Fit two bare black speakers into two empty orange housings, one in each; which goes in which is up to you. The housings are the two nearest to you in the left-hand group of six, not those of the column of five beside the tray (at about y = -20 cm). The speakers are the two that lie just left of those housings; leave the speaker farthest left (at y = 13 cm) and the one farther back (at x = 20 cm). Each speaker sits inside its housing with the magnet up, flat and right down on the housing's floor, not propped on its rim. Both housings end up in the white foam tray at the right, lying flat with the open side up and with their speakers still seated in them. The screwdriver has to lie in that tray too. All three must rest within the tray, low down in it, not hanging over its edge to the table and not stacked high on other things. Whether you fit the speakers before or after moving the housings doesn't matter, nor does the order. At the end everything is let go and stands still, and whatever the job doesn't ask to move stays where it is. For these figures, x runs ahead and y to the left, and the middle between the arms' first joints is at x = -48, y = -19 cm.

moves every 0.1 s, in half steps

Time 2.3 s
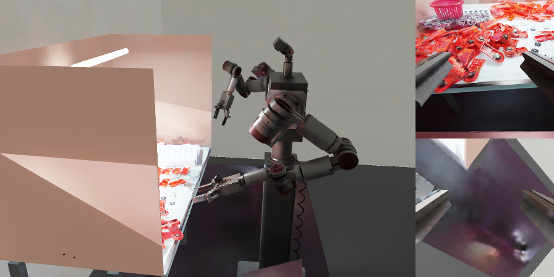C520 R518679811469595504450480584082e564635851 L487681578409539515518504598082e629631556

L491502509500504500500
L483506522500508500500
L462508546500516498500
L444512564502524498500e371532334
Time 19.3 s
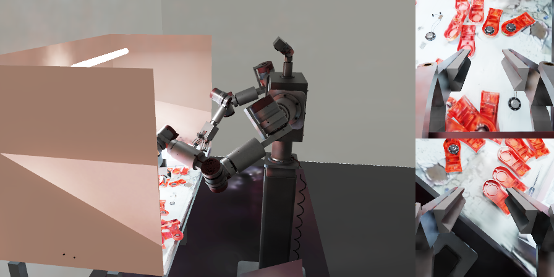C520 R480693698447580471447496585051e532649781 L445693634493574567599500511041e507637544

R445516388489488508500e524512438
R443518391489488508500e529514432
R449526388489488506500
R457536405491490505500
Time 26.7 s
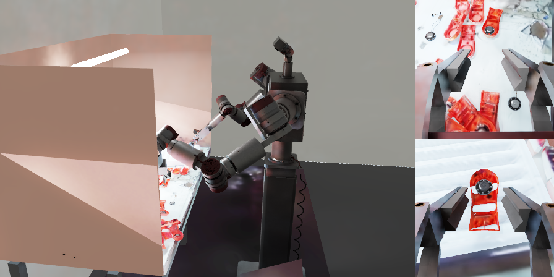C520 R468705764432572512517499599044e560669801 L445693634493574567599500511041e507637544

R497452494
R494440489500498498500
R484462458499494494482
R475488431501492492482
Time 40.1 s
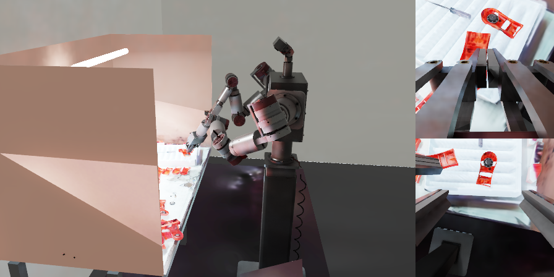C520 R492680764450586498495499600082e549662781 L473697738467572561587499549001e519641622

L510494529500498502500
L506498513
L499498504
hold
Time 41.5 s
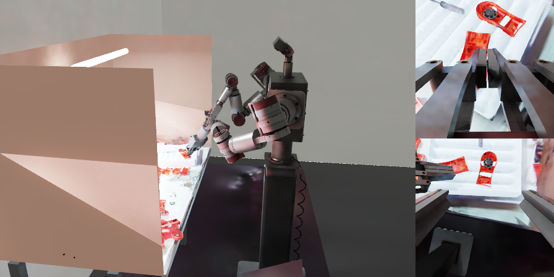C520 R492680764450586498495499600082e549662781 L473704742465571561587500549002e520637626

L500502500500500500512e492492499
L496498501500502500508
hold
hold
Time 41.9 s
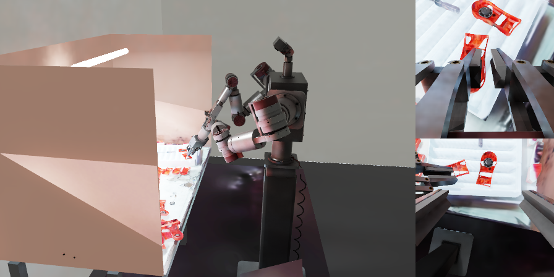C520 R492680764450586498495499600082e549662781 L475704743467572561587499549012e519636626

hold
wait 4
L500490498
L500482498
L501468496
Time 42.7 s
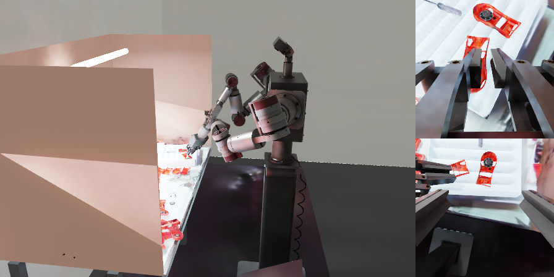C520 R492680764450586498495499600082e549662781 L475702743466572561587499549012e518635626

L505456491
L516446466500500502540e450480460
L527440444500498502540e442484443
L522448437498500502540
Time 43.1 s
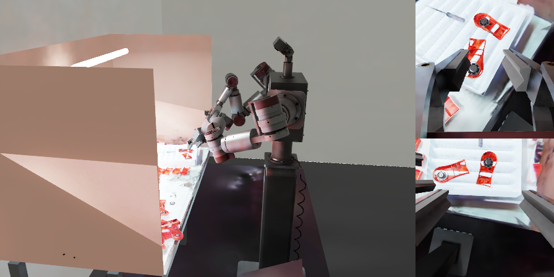C520 R492680764450586498495499600082e549662781 L480690735466571561587499549049e509632618

L521456443498500500540
L515470462498500500527
L507482477500500502513
L502492488
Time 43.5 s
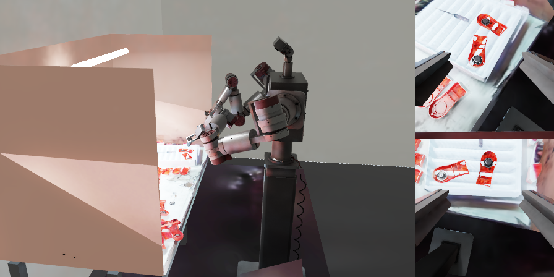C520 R492680764450586498495499600082e549662781 L483684728466571561587500549081e505632612

hold
hold
hold
hold
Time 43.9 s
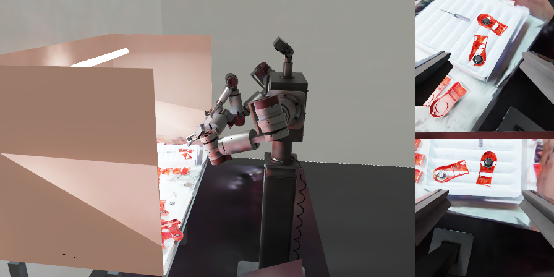C520 R492680764450586498495499600082e549662781 L483684728466571561587500549082e505632611

hold
hold
hold
hold
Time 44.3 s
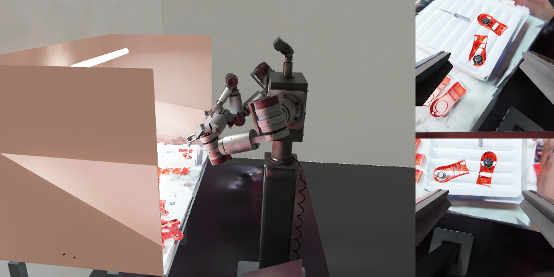C520 R492680764450586498495499600082e549662781 L483684728466571561587500549082e505632611

hold
hold
hold
hold
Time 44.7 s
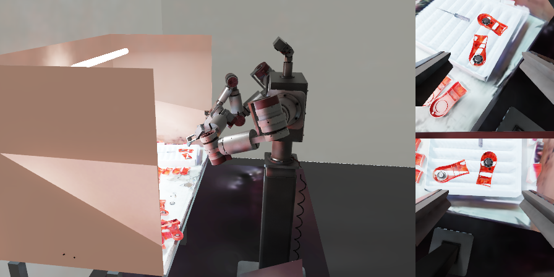C520 R492680764450586498495499600082e549662781 L483684728466571561587500549082e505632611

done
